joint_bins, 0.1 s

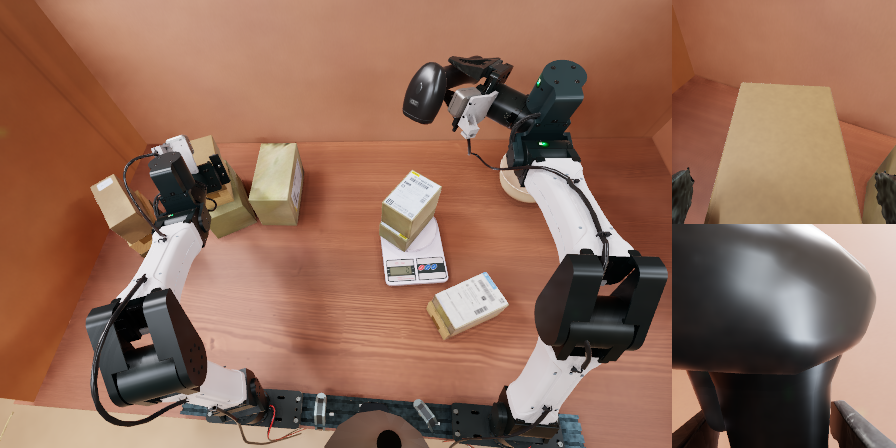R joints 0 113 99 20 -52 -68, 549 -124 399, 62 78 7, 18 -22 96, 55. L joints 18 93 63 8 -4 -2, 472 418 244, 86 35 -36, 38 -92 1, 91. Camera -3 3 822, 49 12 -86, 7 -99 -9

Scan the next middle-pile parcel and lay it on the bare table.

128 128 128 128 128 128 43 128 130 130 129 128 128 255
